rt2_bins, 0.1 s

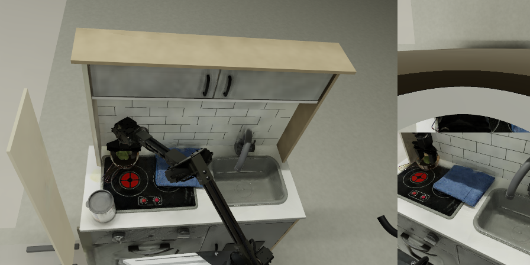R 408 276 31, 13 6 -99, 0 -100 -6, 48. Camera -198 252 887, 61 -20 -76, -12 -98 15

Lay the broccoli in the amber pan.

0 127 123 136 128 128 128 29
